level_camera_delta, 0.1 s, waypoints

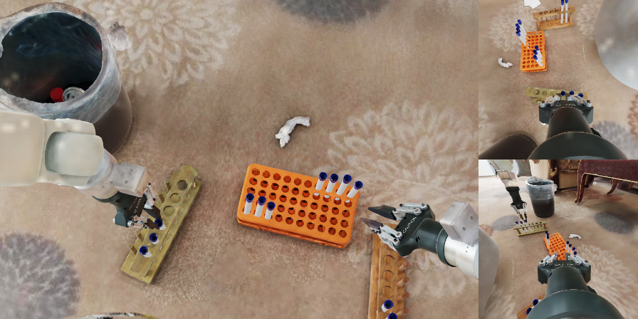R 228 1006 309, -53 71 46, 65 -1 76, 24. L -155 1089 319, 32 94 -10, -31 0 -95, 15. Camera 1212, 0 92 38, 100 0 0

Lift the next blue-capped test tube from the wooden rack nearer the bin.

R500500500500500500501 L502445501501499498485
